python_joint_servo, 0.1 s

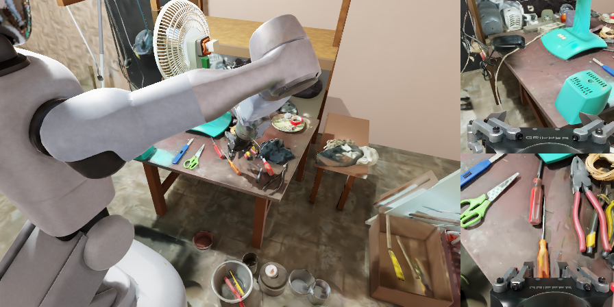R joints 53 47 -120 94 86 -21 -16, 508 -201 56, 20 31 -93, 84 -54 0, 30. L joints 111 -78 -73 -136 -18 32 39, 300 336 138, 79 -20 -58, -26 -96 -2, 103. Camera -199 -592 766, 66 38 -65, 50 -86 0
right.servo_j([0.926, 0.827, -2.087, 1.643, 1.506, -0.363, -0.278])
right.gripper.move(0.030)
left.servo_j([1.942, -1.354, -1.271, -2.372, -0.306, 0.561, 0.689])
left.gripper.move(0.103)

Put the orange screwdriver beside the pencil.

right.servo_j([0.907, 0.832, -2.083, 1.635, 1.507, -0.351, -0.270])
right.gripper.move(0.031)
